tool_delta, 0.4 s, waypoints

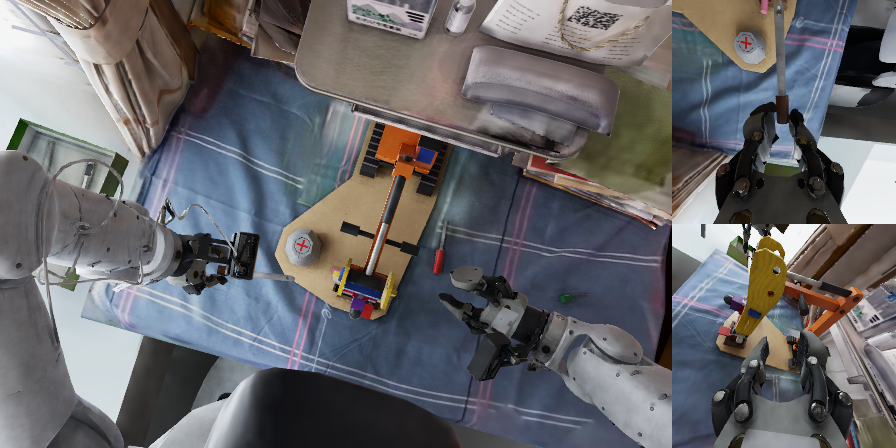R 176 963 60, -88 14 46, 29 -61 74, 39. L -189 1019 90, 40 91 -7, -13 -2 -99, 16. Camera 1192, 0 99 16, 100 0 0

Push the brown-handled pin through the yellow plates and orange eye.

R504476525509507540501 L594456469493500522484
